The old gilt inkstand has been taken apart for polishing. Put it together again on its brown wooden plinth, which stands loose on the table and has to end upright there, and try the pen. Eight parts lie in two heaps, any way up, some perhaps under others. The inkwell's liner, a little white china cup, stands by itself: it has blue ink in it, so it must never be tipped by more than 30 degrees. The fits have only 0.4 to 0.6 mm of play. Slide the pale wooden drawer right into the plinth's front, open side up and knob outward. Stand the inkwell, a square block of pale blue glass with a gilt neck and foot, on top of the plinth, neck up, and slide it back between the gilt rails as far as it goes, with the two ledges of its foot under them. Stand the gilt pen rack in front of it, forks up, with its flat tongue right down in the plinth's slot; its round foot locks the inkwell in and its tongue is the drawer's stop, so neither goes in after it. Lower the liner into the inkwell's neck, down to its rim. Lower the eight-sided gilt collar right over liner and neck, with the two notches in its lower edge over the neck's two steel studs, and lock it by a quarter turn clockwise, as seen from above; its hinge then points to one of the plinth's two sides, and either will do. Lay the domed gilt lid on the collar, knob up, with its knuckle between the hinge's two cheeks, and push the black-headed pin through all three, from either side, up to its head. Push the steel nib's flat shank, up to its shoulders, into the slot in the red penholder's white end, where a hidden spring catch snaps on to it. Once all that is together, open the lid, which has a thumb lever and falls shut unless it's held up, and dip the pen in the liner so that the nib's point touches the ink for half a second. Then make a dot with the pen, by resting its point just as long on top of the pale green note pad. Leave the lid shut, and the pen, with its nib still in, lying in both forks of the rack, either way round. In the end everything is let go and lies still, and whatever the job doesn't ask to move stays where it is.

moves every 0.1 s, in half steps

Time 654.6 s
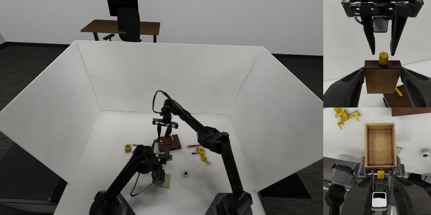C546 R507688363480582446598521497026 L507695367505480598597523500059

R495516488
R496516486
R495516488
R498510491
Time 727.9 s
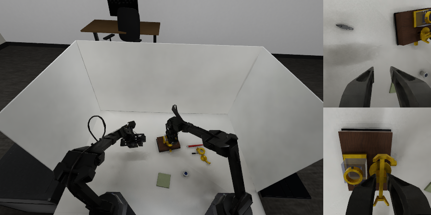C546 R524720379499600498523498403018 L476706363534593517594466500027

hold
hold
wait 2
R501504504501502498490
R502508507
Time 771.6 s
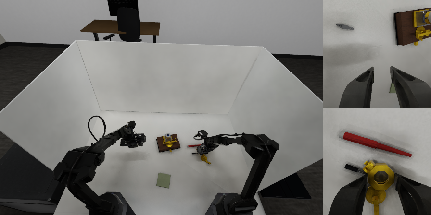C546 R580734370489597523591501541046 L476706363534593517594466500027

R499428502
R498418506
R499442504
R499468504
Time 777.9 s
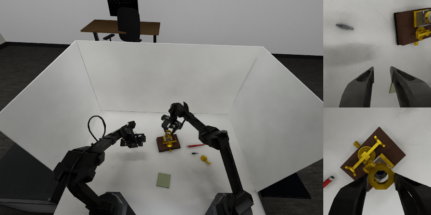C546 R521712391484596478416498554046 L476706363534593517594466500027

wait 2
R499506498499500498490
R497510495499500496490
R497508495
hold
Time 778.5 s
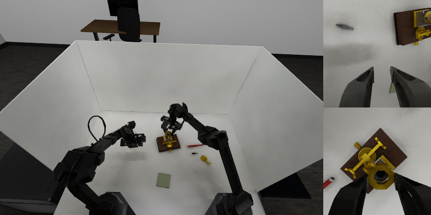C546 R521713390485596477415499553046 L476706363534593517594466500027

hold
hold
hold
hold
hold
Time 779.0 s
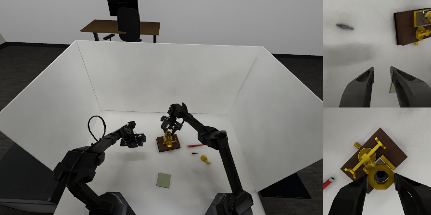C546 R521713390486596477415500553046 L476706363534593517594466500027

hold
R501498502
R501498502502500499490
R501498502
hold
R499498502
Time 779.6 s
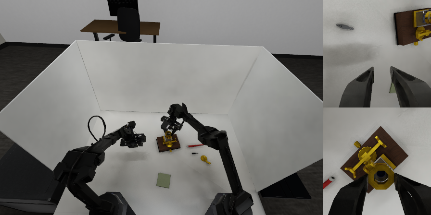C546 R521714390486597478415500553046 L476706363534593517594466500027

R500500500
R499502502
R499502502
R500506500
R500508500
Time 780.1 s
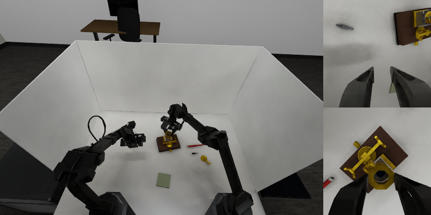C546 R521714390486597479415500553046 L476706363534593517594466500027

R500508500
R500504500
R502504501
R502504501
R502504501
R502504501
R502504501
R502504501
hold
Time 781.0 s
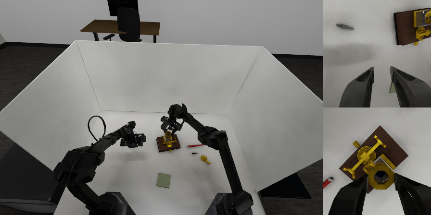C546 R521715390486597479415500553046 L476706363534593517594466500027

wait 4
R498500499
R499500498
hold
hold
R499502498
R499504498
hold
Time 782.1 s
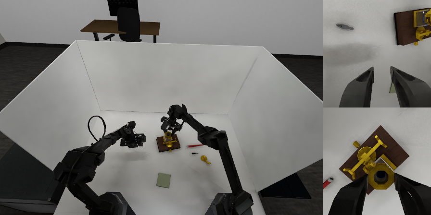C546 R521716390486597479416500554046 L476706363534593517594466500027

R498502499
R498502499
R498504499
R498506499
R500508500
R501508498
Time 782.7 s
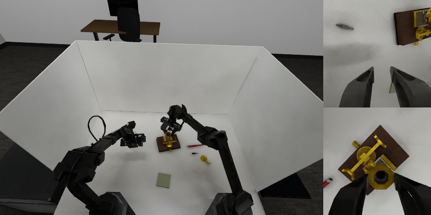C546 R521716390486597479415500553046 L476706363534593517594466500027

R500504500
hold
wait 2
R500506500498500499490
R499512502
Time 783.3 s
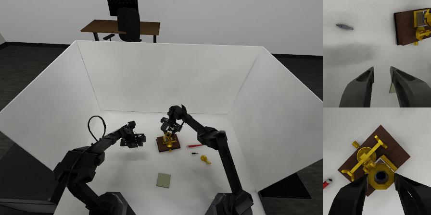C546 R521718390487597478415500553046 L476706363534593517594466500027

R499508504
R501502504
hold
hold
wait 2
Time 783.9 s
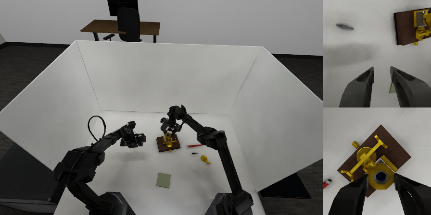C546 R521718390487597478415501553046 L476706363534593517594466500027

hold
R499500502499516502490
R499498502499532502490
R501498502500542500490
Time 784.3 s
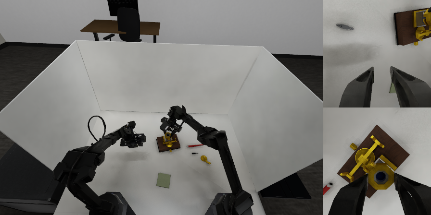C546 R521718390484596479422501562046 L476706363534593517594466500027

R500496500502544501490
R500496500502544501490
R500496500502544501490
R500498500500544500490
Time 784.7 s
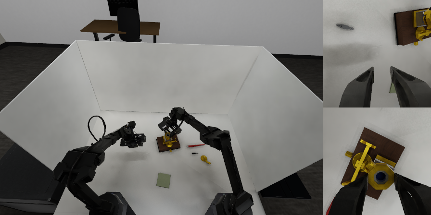C546 R521718390480597484441501581046 L476706363534593517594466500027

R502498501499544502490
R502500501502544501490
R499498498502544501490
R501498498502544501490
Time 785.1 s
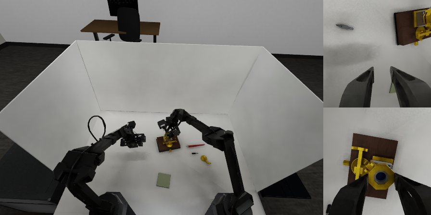C546 R520718390476597490465501594046 L476706363534593517594466500027

R502500499502542501490
R501498498502542501490
R500498500502544501490
R501498498500544500490
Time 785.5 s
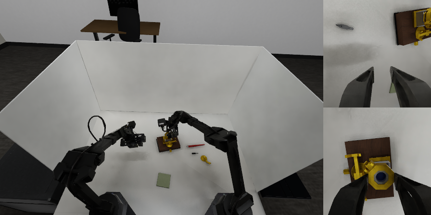C546 R520718391474597497491501600046 L476706363534593517594466500027

R501498498501542498490
R501498498502542499490
R501498498502542499490
R501498498502542501490
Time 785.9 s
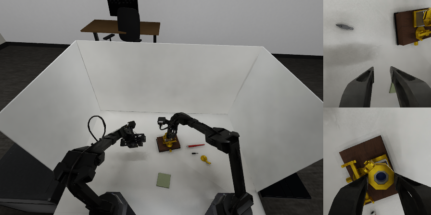C546 R520718391475597504519501598046 L476706363534593517594466500027

R502498501502542501490
R500498500502542499490
R501498498502542499490
R501498498502542499490
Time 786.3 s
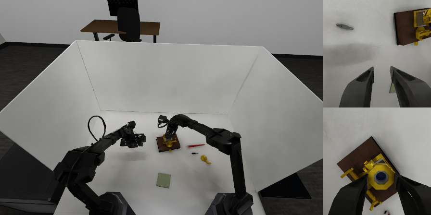C546 R520718391477597510545501589046 L476706363534593517594466500027

R500498500502540499490
R502500499502524499490
R501498498502510501490
hold
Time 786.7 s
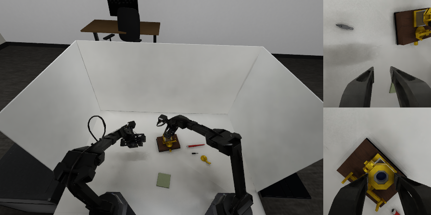C546 R520718391479597514556500583046 L476706363534593517594466500027

hold
hold
hold
R501498498502502501515
R502498499502502501515
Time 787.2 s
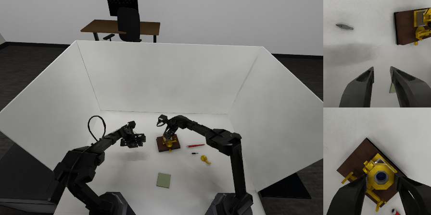C546 R520719391480597514556500583054 L476706363534593517594466500027

R501498498502502501511
R500494500
R498492501
R498492501
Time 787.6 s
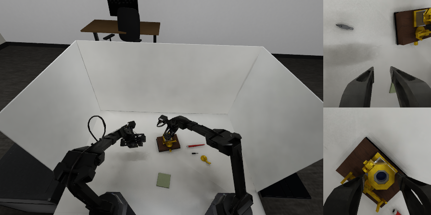C546 R520719391480597514557500582060 L476706363534593517594466500027

R498492501
R501474498
R505458495
R512436489
R518424487
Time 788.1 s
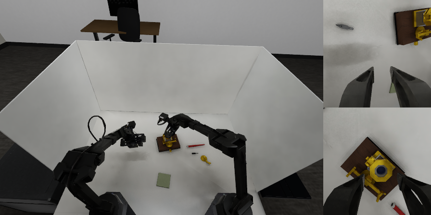C546 R521711389479597515557499582060 L476706363534593517594466500027

R542448477497494497500
R563476470496486493500
R566498473496486493500
R570510472496486493500
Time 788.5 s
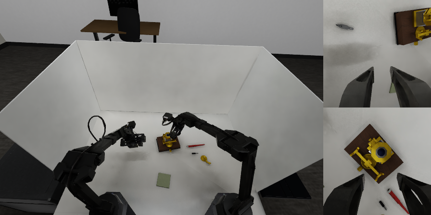C546 R530706384481598512550499587060 L476706363534593517594466500027

R576516467496484493500
R576518466496484493500
R578520466494484490500
R578522466494484490500
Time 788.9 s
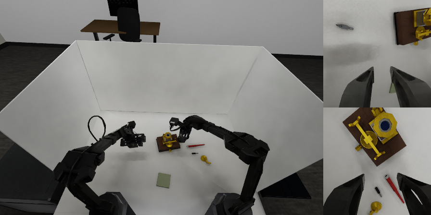C546 R542708378485599509539498592060 L476706363534593517594466500027

R576524466494482490500
R579524464494482490500
R581524463494482490500
R579526462494482490500
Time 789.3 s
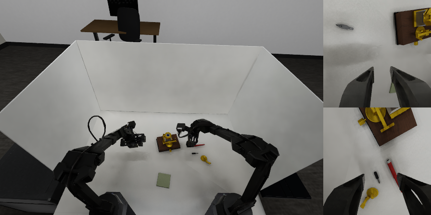C546 R555711372490599505528498596060 L476706363534593517594466500027

R579526462494484490467
R579526462494482490467
R579526462494482490480
R578526460492482491500
